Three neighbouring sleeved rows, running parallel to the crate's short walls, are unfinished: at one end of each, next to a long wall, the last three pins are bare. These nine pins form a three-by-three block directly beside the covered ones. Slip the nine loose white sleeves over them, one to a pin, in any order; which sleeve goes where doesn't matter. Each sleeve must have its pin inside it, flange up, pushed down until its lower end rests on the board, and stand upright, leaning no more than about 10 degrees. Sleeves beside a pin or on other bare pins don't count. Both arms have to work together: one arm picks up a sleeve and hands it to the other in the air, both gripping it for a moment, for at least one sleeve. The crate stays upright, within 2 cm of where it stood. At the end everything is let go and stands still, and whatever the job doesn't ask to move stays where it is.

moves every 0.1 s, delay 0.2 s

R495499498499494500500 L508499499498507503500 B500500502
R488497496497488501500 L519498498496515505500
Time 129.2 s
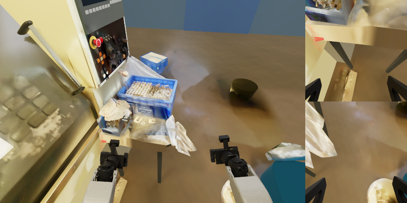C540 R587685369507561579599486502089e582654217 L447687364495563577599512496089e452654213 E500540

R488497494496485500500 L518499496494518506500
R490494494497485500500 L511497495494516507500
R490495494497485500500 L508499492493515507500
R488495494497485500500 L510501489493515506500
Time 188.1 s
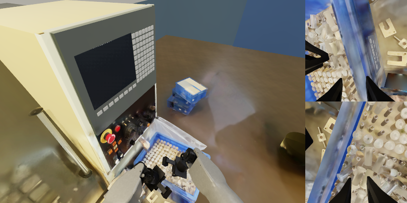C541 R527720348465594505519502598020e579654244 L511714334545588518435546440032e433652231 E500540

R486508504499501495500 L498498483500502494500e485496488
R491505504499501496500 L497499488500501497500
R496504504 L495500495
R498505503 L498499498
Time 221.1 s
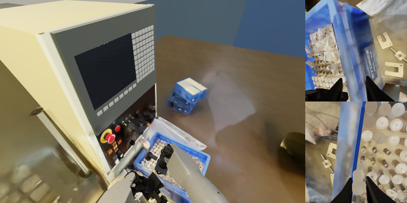C541 R506724352473596500538511592018e565650256 L510712326555582518439554442032e427651223 E500540

R498507501
R497506502
R498502503
R499499502
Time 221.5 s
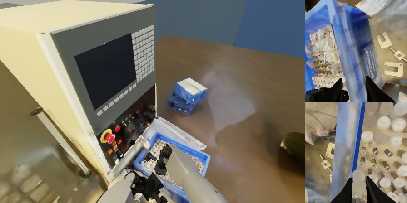C541 R506726352474597499538511592018e564649257 L509712326555582518439554442032e427651222 E500540

R499498502
R500499502
R499498502
R499498502
R500498501
R500499501
hold
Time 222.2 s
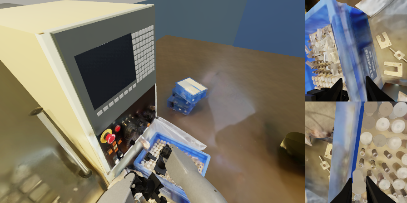C541 R505727353474596499538511592018e563649257 L509712326555582518439554443032e427651222 E500540

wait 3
R498500502
R497500504
R496502504
R497504503
R497506501
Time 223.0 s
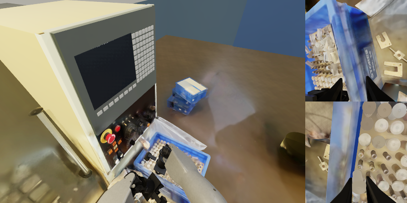C541 R505727354474596499538511592018e562648258 L509712326555582518438554443032e427651222 E500540

R498505500
R499502500
hold
R501501498
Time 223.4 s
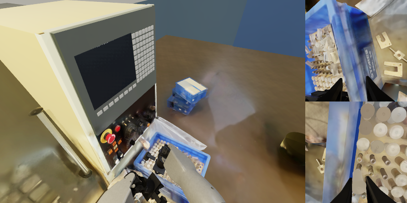C541 R504729355473596499538511592018e560648260 L509712326555582518438554443032e427651222 E500540

R501501498
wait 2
R501500499499500500500
R501500499498500500500
R501504499
R500507499
R499507499500500500500
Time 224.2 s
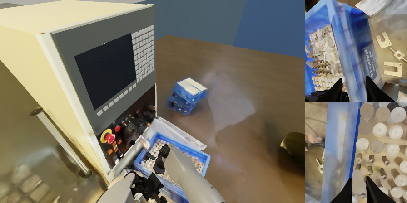C541 R504729355473596499538512592018e560647260 L509712326555582518438554443032e427651222 E500540

R499505499
R500504498
R501504498
R501504498
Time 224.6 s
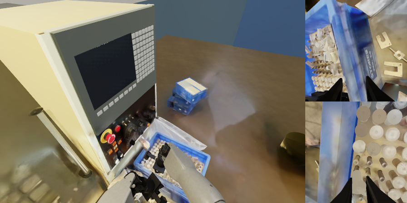C541 R504729356473596499538512592018e559647261 L509712326555582518438554443032e427651222 E500540

R501504497
R501504497
R501504497
R501504498
R501504497
R501504497
R501504497
R501503497
R501503497
R501503497
R501503495
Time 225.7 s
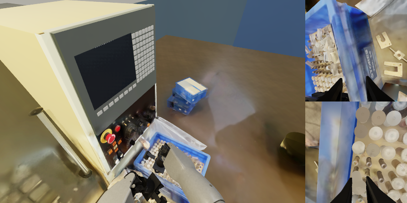C541 R503729357473596499538511592018e559646261 L509712326555582518438554443032e427651222 E500540

R501503494498499499500
R501503493
R500502493
R501502494
R500502494
R500502494
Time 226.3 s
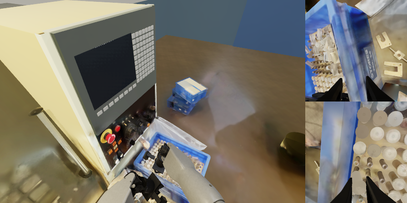C541 R503729356473596499537511592018e559646261 L509712326555582518438554443032e427651222 E500540

R500502494
R501502495
R501502495
R500502494
R500502495
R500502495
R500502495
R501502495
R501502495
R500502495
R500502495
R500502495
R501502494498500500500
R501502493497500500500
R501502493497500499500
R502502494
R501499497
R500499497
R500499497
